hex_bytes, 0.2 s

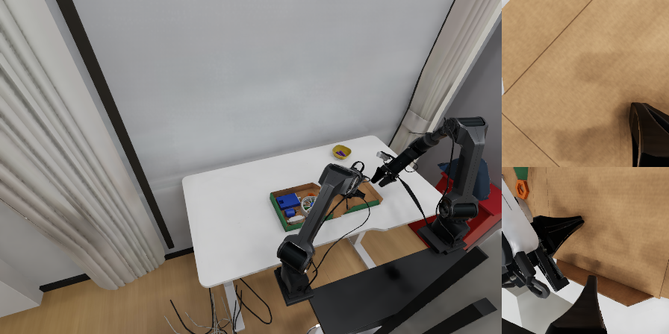R 582 870 811, -58 79 -19, 75 61 25, 71. L 449 946 795, 18 92 34, 88 1 -47, 0. Camera 961, 0 69 73, 100 1 0

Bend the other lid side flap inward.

A6381E8028008008004B88028007FC800800800FFF
